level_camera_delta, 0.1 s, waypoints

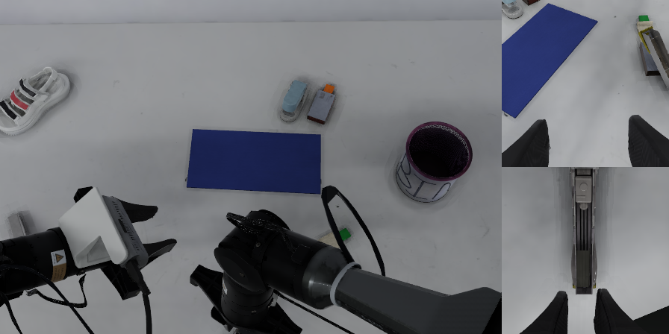R -14 815 173, -8 99 -14, 84 -1 -54, 14. L -120 748 277, 73 54 42, 49 0 -87, 44. Camera 868, 0 90 44, 100 0 0

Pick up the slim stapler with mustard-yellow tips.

R500498501500500501499 L501500499500500500501
